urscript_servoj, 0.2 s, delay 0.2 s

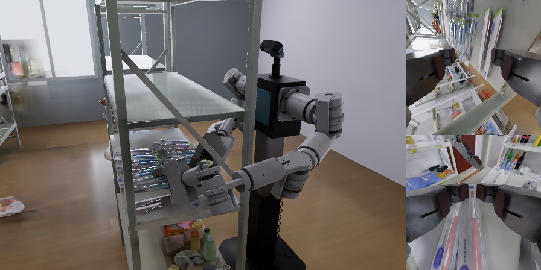R joints 132 -109 10 94 -7 -78 -127, 525 215 67, 69 53 -50, 61 -79 -1, 21. L joints 10 59 -18 -22 48 -88 0, 682 271 107, 16 -83 -53, -11 52 -85, 101. Camera 892 1350 733, -32 -88 -34, -94 34 0
servoj([2.3112, -1.9017, 0.1731, 1.6353, -0.1257, -1.3671, -2.2127]) # right
rq_move(203) # right
servoj([0.1752, 1.0247, -0.3220, -0.3808, 0.8359, -1.5394, -0.0005]) # left
rq_move(3) # left

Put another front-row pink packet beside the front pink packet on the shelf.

servoj([2.3088, -1.8816, 0.1333, 1.5895, -0.1079, -1.3396, -2.1822]) # right
rq_move(204) # right
servoj([0.1747, 1.0217, -0.3219, -0.3821, 0.8374, -1.5351, -0.0046]) # left
rq_move(2) # left
